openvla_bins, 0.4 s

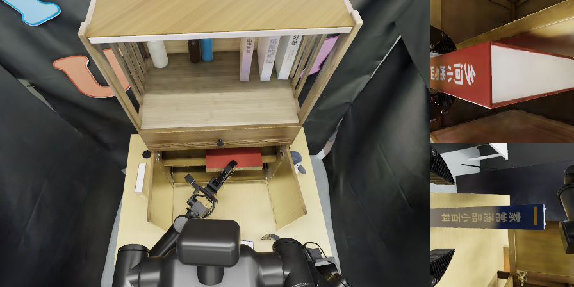R 222 514 1192, -96 3 28, 10 -89 44, 86. L 83 98 1109, 64 -69 33, -2 -44 -90, 38. Camera 1427, -2 -44 -90

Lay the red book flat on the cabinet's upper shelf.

128 128 128 128 128 128 207 128 129 131 126 126 127 0
